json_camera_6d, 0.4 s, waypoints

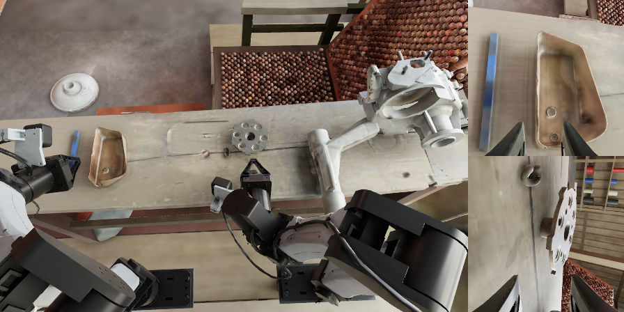R 47 32 724, -3 -68 74, -2 -74 -68, 36. L -360 15 644, 10 -31 94, 98 -13 -15, 27. Camera 715, 2 -41 -91
{"right": {"position": [0.047, 0.032, 0.724], "rotation": [-0.999, 0.033, -0.009, -0.018, -0.737, -0.676], "gripper": 0.036}, "left": {"position": [-0.360, 0.015, 0.644], "rotation": [-0.170, -0.940, -0.295, 0.980, -0.131, -0.148], "gripper": 0.027}}

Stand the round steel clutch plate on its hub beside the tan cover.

{"right": {"position": [0.045, 0.031, 0.728], "rotation": [-1.000, 0.014, -0.012, -0.001, -0.703, -0.712], "gripper": 0.036}, "left": {"position": [-0.360, 0.015, 0.644], "rotation": [-0.170, -0.941, -0.294, 0.980, -0.131, -0.147], "gripper": 0.028}}
